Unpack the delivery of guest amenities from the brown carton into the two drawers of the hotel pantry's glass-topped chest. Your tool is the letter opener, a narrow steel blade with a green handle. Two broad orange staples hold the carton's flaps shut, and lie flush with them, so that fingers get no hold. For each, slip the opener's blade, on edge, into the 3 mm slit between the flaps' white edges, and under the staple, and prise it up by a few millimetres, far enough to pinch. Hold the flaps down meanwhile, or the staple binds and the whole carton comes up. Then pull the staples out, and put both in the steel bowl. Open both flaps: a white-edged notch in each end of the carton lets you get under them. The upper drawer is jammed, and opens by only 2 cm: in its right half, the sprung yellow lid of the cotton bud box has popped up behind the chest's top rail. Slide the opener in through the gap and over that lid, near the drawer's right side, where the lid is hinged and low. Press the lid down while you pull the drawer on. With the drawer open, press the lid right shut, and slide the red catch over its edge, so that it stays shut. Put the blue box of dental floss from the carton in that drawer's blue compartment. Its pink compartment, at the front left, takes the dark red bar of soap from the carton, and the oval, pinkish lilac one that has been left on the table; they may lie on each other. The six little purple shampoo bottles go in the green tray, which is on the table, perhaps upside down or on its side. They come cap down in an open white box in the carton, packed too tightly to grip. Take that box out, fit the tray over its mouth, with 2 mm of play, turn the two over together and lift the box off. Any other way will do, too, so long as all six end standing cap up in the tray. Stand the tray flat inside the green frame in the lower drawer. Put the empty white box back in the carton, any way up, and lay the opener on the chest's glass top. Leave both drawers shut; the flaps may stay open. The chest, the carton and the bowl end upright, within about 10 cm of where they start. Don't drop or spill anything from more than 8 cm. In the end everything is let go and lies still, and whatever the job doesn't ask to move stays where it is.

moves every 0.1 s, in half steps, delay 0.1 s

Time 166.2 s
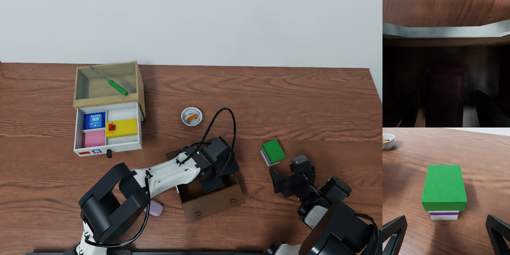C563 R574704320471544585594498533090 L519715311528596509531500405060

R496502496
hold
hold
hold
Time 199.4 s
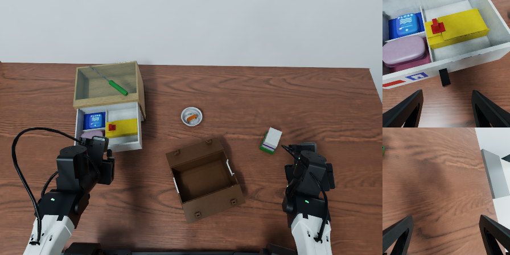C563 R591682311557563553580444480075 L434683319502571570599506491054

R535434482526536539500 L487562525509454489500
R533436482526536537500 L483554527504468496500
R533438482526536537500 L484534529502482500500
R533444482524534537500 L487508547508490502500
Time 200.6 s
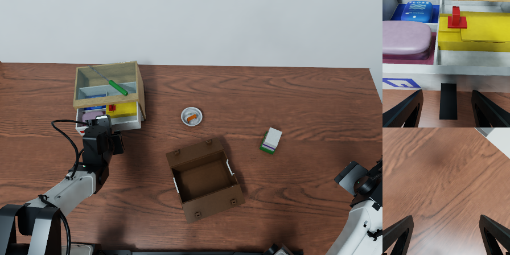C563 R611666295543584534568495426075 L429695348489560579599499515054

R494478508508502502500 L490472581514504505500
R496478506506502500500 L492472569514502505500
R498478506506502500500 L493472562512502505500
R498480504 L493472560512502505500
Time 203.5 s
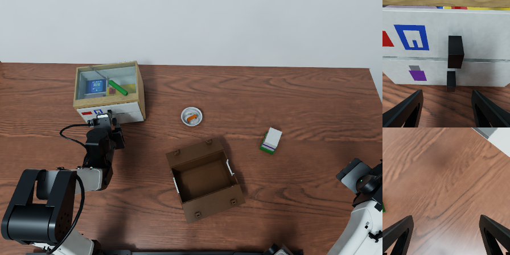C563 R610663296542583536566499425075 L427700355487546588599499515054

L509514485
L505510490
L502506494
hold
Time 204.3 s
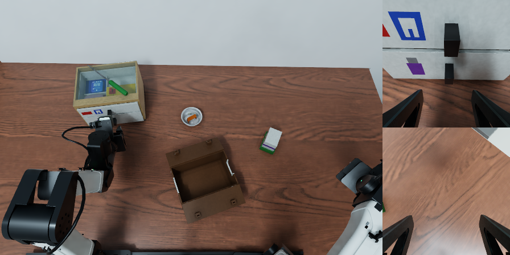C563 R610663296542583536566499425075 L428701354488547587599500514054

L499512526500500502486
L499510524500500500493
L498494536
L498482544510500499500
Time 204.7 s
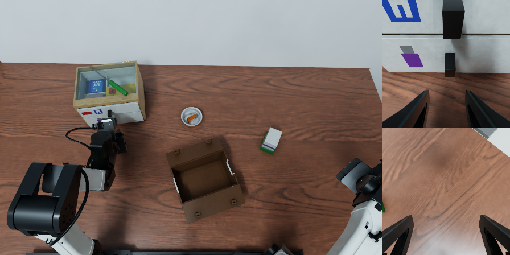C563 R610663296542583536566499425075 L428706353487551585599501514040

L499486546508500500500
L498488534506500500500
L498486532506500500500
L498486532506500500500
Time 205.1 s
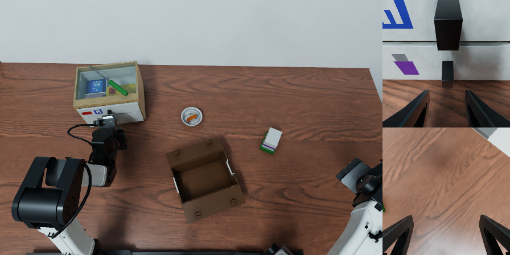C563 R610663296542583536566499425075 L428707357487550586599501514040

L496488536506500500500
L496488536508500500500
L498486536508500500500
L500484530506500498500
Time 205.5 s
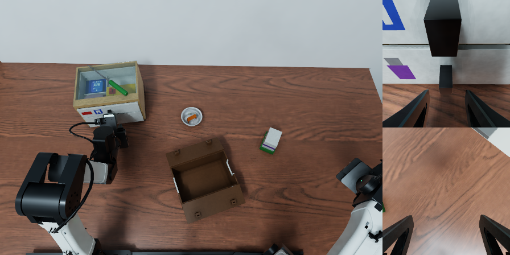C563 R610663296542583536566499425075 L428708359487549586599502514040

L497482524506500498500
L497482522506500498500
L499484520
L499482520
L499484520
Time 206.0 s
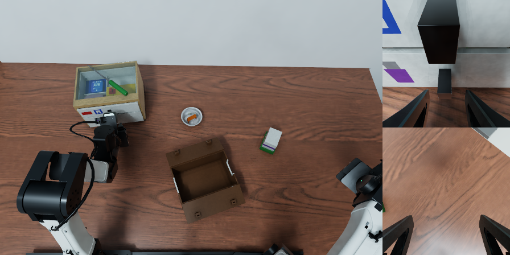C563 R610663296542583536566499425075 L428708360487549586599502514040

L499488516
L498494508
hold
hold
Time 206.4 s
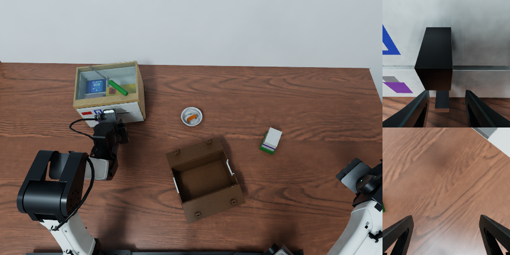C563 R610663296542583536566499425075 L429706363487547588599501514040

hold
hold
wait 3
L500500500500500500494
L500500500500500500494
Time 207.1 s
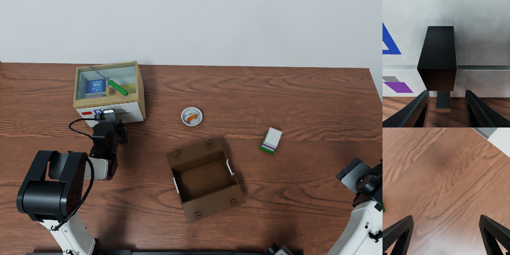C563 R610663296542583536566499425075 L428706363488547587599501514040

L500500500500500500488
L500500500500500500488
L500500500500500500488
L500500500500500500488
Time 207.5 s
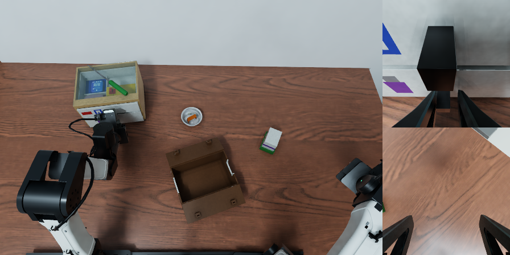C563 R610663296542583536566499425075 L428706363488547587599501514022

L500500500500500500488
L502500500500500500491
L506500500500502500493
L506500500500502500495
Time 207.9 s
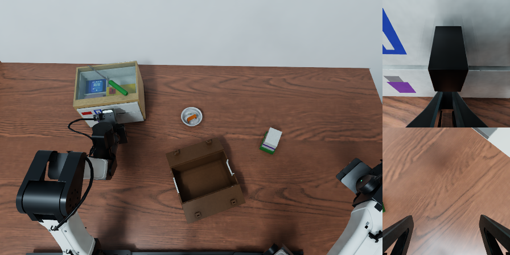C563 R610663296542583536566499425075 L427706363487547587599501514012

L506500500500502500495
L507500482500502500504
L508500464
L509502435
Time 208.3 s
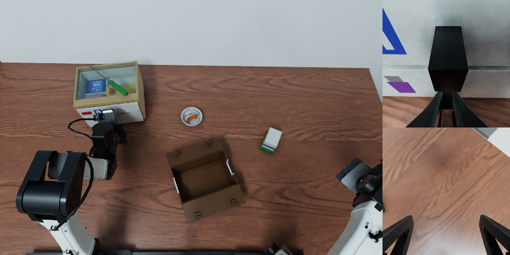C563 R610663296542583536566499425075 L428706363487547587599501514012

L511502409
L510502425
L510500423
L511500415
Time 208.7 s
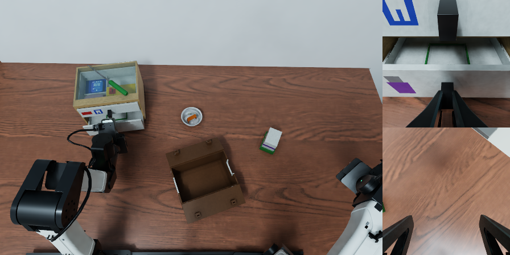C563 R610663296542583536566499425075 L429706354487547587599501514012

L510500423
L510500425
L510500425
L510500423
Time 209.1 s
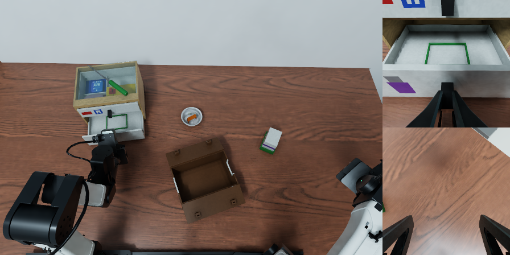C563 R610663296542583536566499425075 L430706344487547587599501514012

L505498446
L505498454
L506498456
L505498454
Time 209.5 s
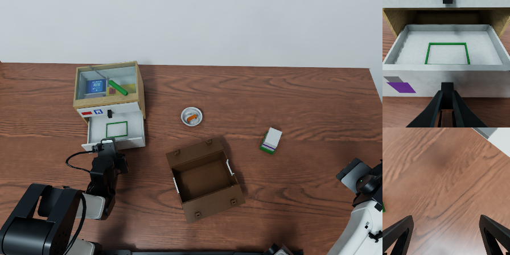C563 R610663296542583536566499425075 L431706335487547587599501514012

L504498460
L504498464
L504498466
L504498466
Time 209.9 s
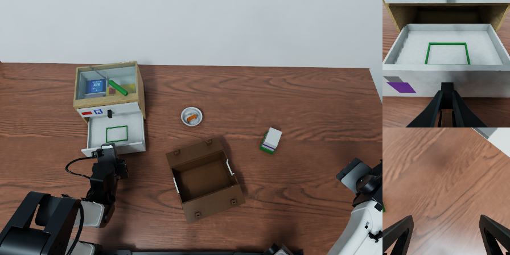C563 R610663296542583536566499425075 L432706331487548587599501514012

L502498468
L502498470
L503498476
L501498482
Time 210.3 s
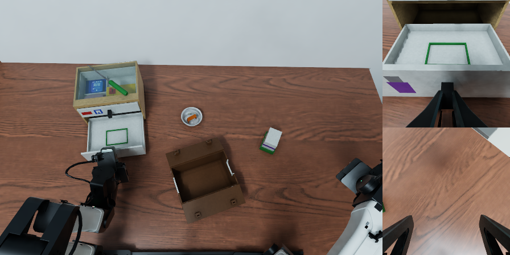C563 R610663296542583536566499425075 L432706328487547587599501514012

L501498484
L501498484
L501498486
L501498484
L501498488
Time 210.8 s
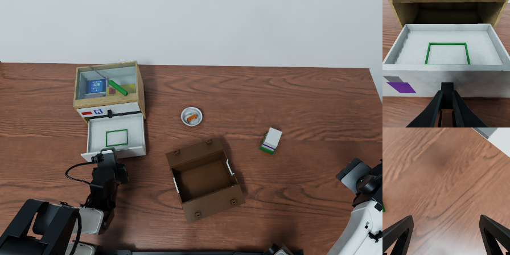C563 R610663296542583536566499425075 L432706327487547587599501514012

L500498494
hold
hold
hold
L500498500502500500528
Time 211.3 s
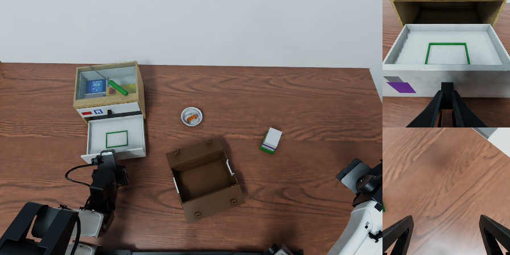C563 R610663296542583536566499425075 L433706326487547587599501514012

L500498500502500500528
L498502500500500500516
L498504498
hold
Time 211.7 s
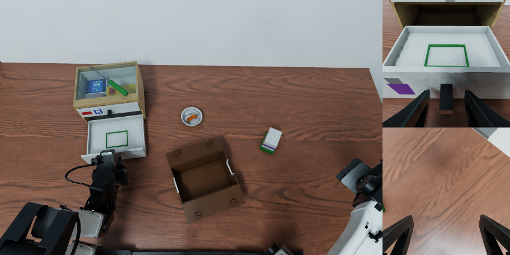C563 R610663296542583536566499425075 L433705326488546588599501514039

L498504500
R479514517504494498500 L500492492
R460528534510490493500 L499482484
R446538545512488491500 L501472480
R444540543512492493500 L497470482502502500500
R446542541512494493500 L487476481498502500500
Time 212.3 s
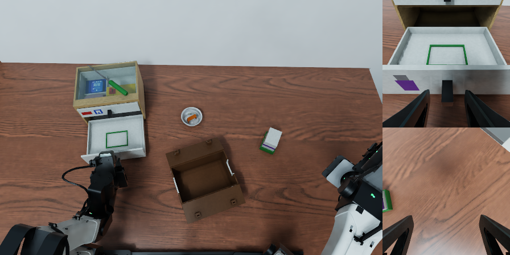C563 R603667302542579545573500432075 L433702324488547588599501513039

R450542539512496493500 L481478481496504500500
R450544539512498493500 L469482486496510500500
R450544541512498493500 L463486490496514502500
R452544539512498493500 L466492492492520502500
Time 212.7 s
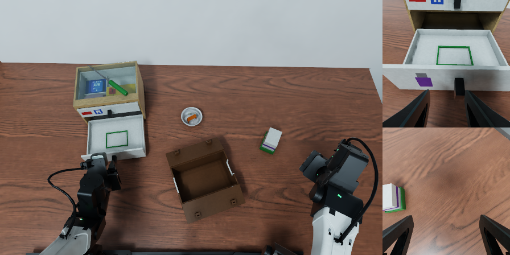C563 R594673309541574553579501438075 L429699321488548587599500514039

R452542537512498493500 L470494492490526503500
R452544537512498491500 L470486498494530502500
R454544537510498491500 L472470506498532504500
R454550535508498494500 L473460512500534504500
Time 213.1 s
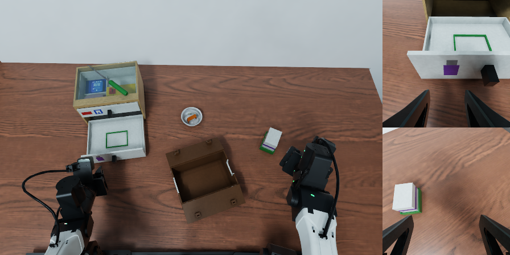C563 R582679319540566564584502446075 L419702316491556582599499511039

R454554537508498492500 L466458510502536504500
R454554535508498492500 L462458510502536506500
R456556534506498492500 L462462508502536506500
R462552530504498492500 L464462508504536506500
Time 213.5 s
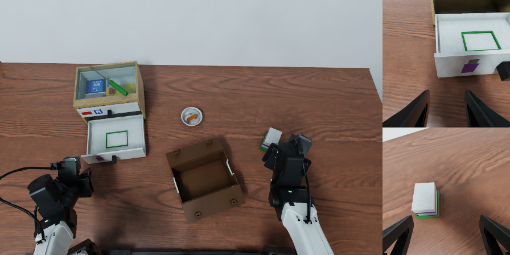C563 R573686327538558572588502452075 L410700314499560580600497503039

R469548526504500492500 L466462510504532508500
R477540517502500494500 L472466510506530508500
R489540513 L483468513508524508500
R499538510500504498500 L493472512508518508500
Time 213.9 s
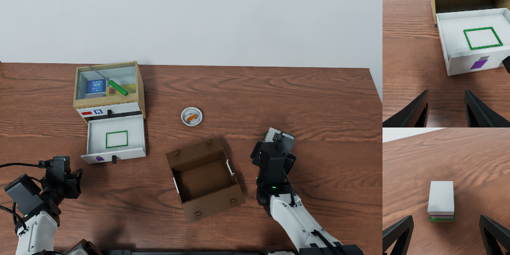C563 R566692333537554576590500457075 L405698314508563578600497492039

R500536508 L497476512508512506500
R500534504498502498500 L495478512506508504500
R500530504 L493480510506506504500
R500528504 L493480510506504504500
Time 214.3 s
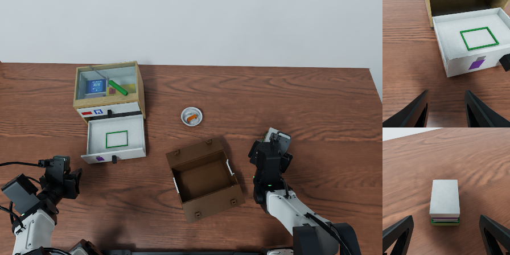C563 R566695335537553576590500456075 L405697314511562578599498488039

R500528502 L494486508
R498528502 L496492504
R498522502 L496496502
R500518498
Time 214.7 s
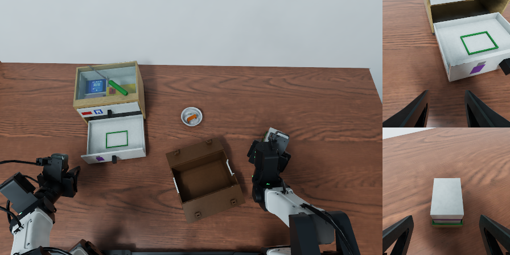C563 R565698336537553576590500457075 L404695315511560579599500486039

R502512498
R502510498
R502510498
R502510498
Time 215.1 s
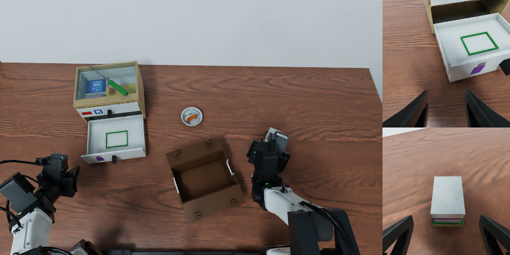C563 R565699336537553576590500457075 L404694315511560580599500486039

R502510496
R502506498
R502504498
hold
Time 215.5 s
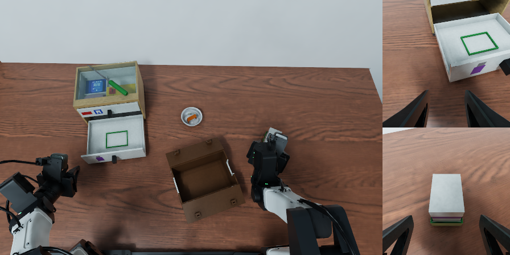C563 R565700336538554575590499456075 L404695315511560580599500486039

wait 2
R506524508
R513542515
R513548509496500498500
R514544507
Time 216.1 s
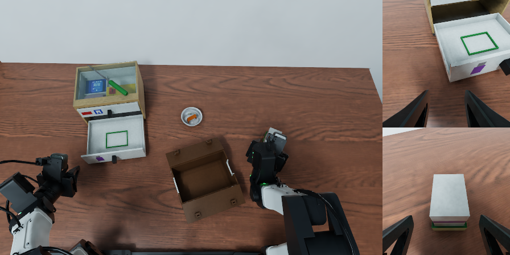C563 R566702338538552577590500456075 L404695315511560580599500486039

R511532513
R511532513
R507526516
R505516516
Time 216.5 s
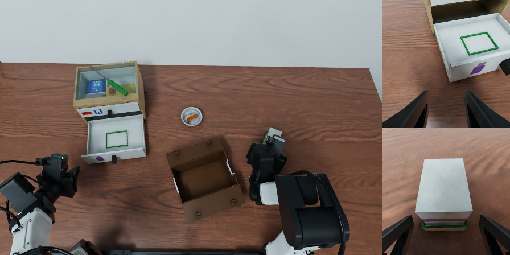C563 R567710339539553575589499454075 L404695315511560580599500486039

R503510520
R503506522
R503504526
R502502528
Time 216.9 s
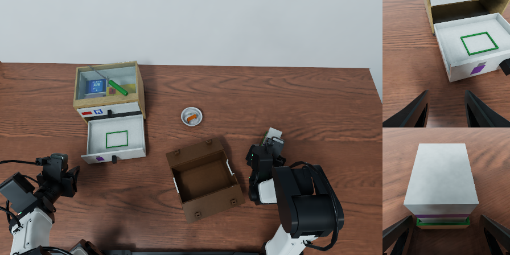C563 R568714339539554574589498455075 L404695315511560580599500486039

R502498530
R501494526
R501490524
R501488522
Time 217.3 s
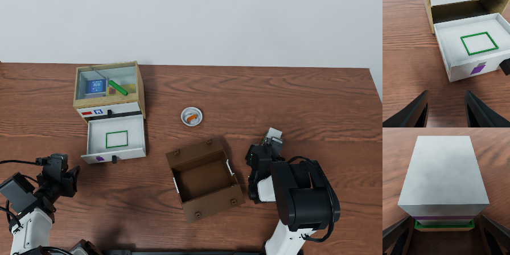C563 R568716339539555574589498455075 L404695315511560580599500486039

R501488522
R501490516
R501496510
R500498504
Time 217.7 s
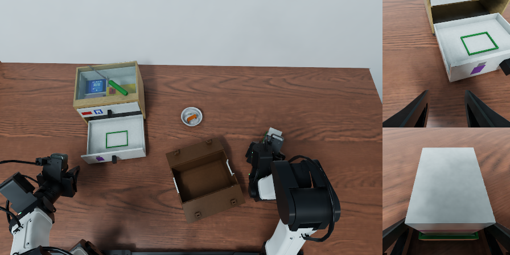C563 R568715342538553575590498456075 L404695315511560580599500486039

hold
hold
hold
R500500500500502500460
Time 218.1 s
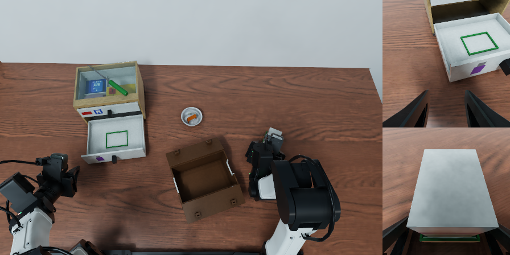C563 R568715342538553576590498456075 L404695315511560580599500486039

R502500500500502500460
R500500500500500500460
R500500500500500500460
R500500500500500500460
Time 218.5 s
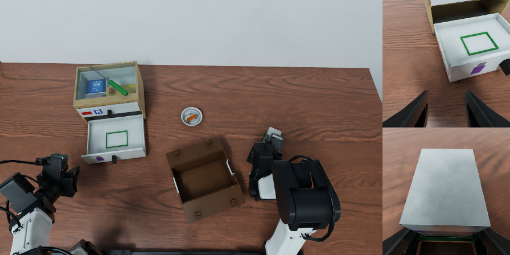C563 R568715342538553576590498456052 L404695315511560580599500486039

R500500500500500500460
R500474500
R500450500
R500420500
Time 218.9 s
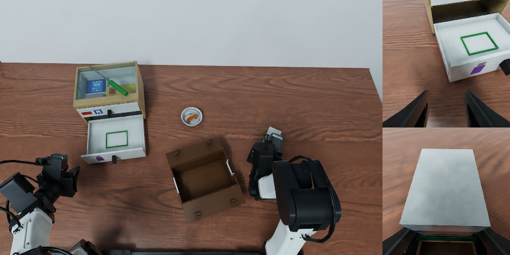C563 R568714342538555574590497456052 L404695315511560580599500486039

R500394508510500501490
R497362520518500501490
R493348524520498501490
R461364522518484499490
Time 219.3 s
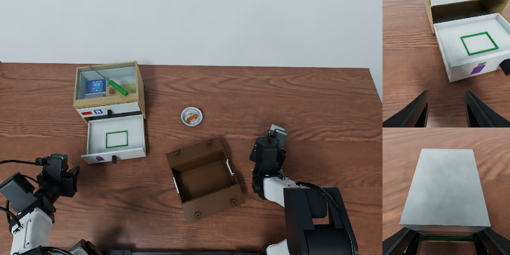C563 R568706340538559571590495457052 L404695315511560580599500486039

R429384520516468499490
R407422515512458497490
R397446514510454497490
R418460510510462497490
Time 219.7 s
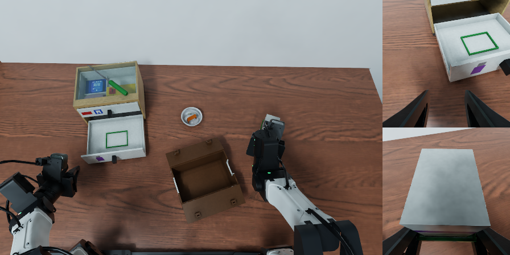C563 R561691341530556577594496466052 L404695315511560580599500486039

R418464508508462498490
R414464507510460497490
R420464508510464499490
R418464508510462499490
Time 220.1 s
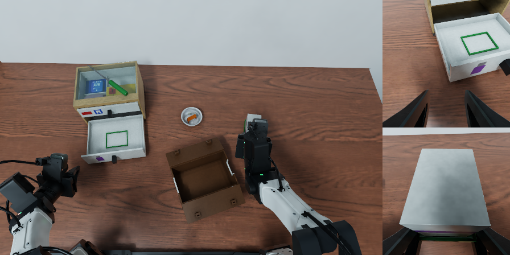C563 R546690342513557581599495488052 L404695315511560580599500486039

R410462509512460499490
R418460510512464499490
R414462511512462499490
R408466511510458499490
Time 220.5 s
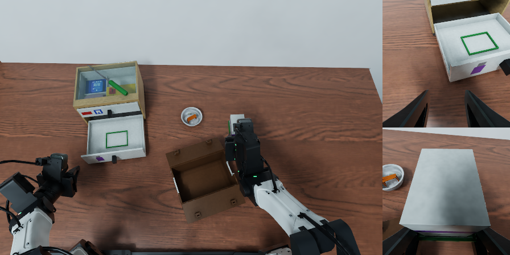C563 R536690342500557582600494505052 L404695315511560580599500486039

R416470511510462499490
R410472509508460500490
R406472507508458500490
R416472509508462500490
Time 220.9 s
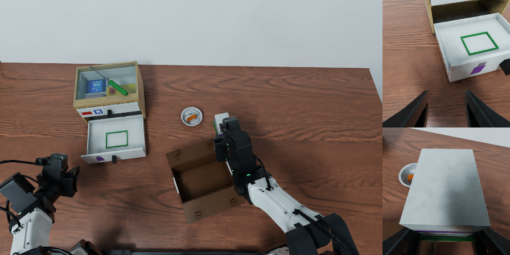C563 R524689342484556581597492524052 L404695315511560580599500486039

R410474505508460500490
R404474505506458500490
R412474505506462502490
R410472503506460502490
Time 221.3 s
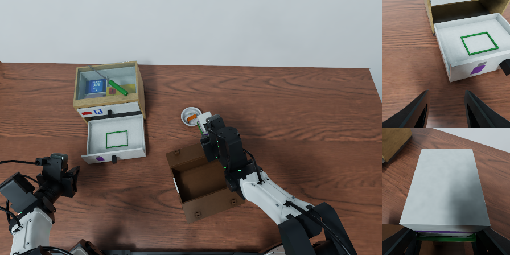C563 R512688343470556577591491541052 L404695315511560580599500486039

R406478499506456500490
R414478497506460500490
R410478495506458500490
R406478495504456500490
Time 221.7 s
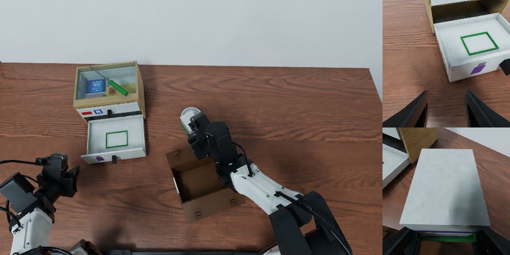C563 R500688344457557571582490557052 L404695315511560580599500486039

R414478497504460502490
R410476495506458502490
R403476493504454502490
R413476493504458502490
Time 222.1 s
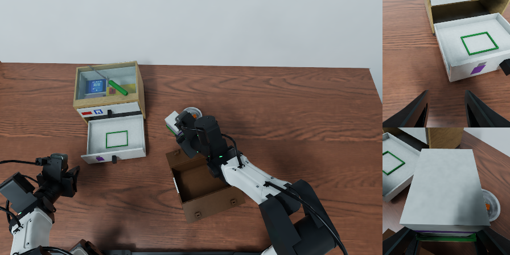C563 R488688344446558561570490571052 L404695315511560580599500486039

R409476489506456502490
R403476489506454502490
R411476489506458504490
R409476487504456504490
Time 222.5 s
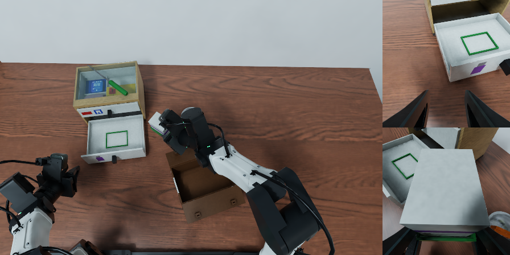C563 R476688345437559550555489583052 L404695315511560580599500486039

R405476487504454504490
R413474489506458504490
R409476483506456504490
R405476483504452504490
